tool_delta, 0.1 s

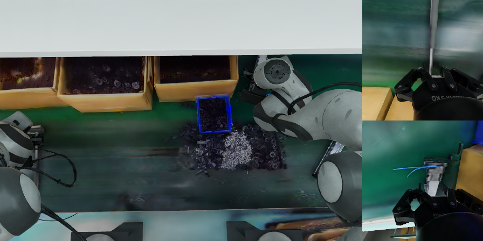R 296 1025 399, 11 95 31, -95 0 32, 66. L -545 1039 146, 0 100 3, -100 0 -8, 43. Camera 1059, 0 98 22, 100 0 0

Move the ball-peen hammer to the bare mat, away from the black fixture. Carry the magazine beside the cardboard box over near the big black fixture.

R498499505500500500459 L500500503500499500459
